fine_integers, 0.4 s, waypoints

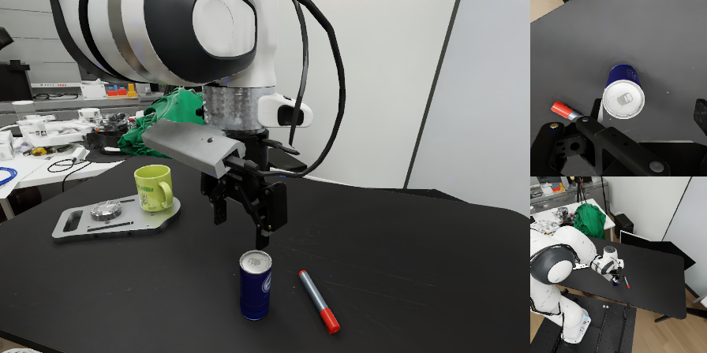R 360 -168 152, -4 0 -100, 50 86 -2, 88. Camera 43 -263 408, 89 17 -43, 20 -98 3
36021,-16812,15184,-8090,-29973,226,8800

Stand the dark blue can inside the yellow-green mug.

36134,-19402,15724,-8192,-30302,29,8818
